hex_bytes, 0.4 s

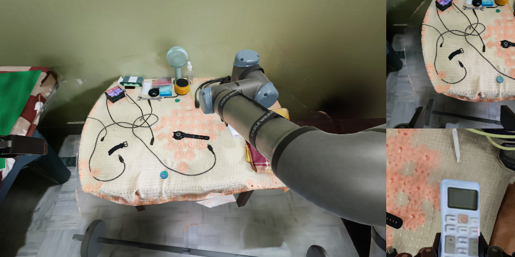R 167 684 572, 0 100 0, 97 0 26, 44. L -324 341 213, 0 88 48, 100 -2 5, 88. Camera 762, 0 79 62, 100 0 0

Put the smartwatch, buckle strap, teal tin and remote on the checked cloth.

6F9DA67BB7FB809A1FF44800800800800800800000
